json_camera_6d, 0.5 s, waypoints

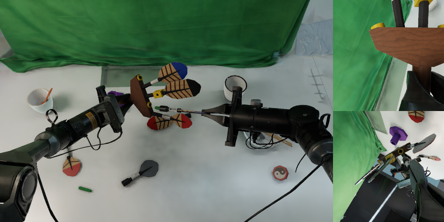R 105 7 699, -83 -9 56, -14 99 -5, 2. L -120 -32 838, 64 -43 64, 30 90 30, 22. Camera 824, 2 -51 -86
{"right": {"position": [0.105, 0.007, 0.699], "rotation": [0.546, 0.117, 0.830, -0.142, 0.989, -0.045], "gripper": 0.002}, "left": {"position": [-0.120, -0.032, 0.838], "rotation": [0.704, -0.001, -0.711, 0.305, 0.904, 0.300], "gripper": 0.022}}

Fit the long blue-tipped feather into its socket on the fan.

{"right": {"position": [0.103, 0.003, 0.696], "rotation": [0.536, 0.103, 0.838, -0.143, 0.989, -0.030], "gripper": 0.000}, "left": {"position": [-0.116, -0.036, 0.819], "rotation": [0.617, 0.057, -0.785, 0.314, 0.897, 0.312], "gripper": 0.000}}
